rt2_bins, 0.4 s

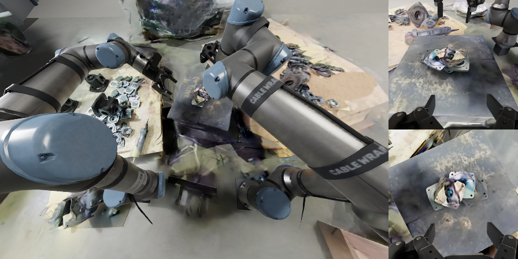R 507 -86 125, 13 13 -98, 78 -63 2, 88. L 542 131 84, -16 -73 -67, -98 21 0, 88. Camera 96 -23 567, 38 5 -93, 5 -100 -3

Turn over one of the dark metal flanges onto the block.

0 135 161 105 116 114 81 0 128 128 128 128 128 128 0
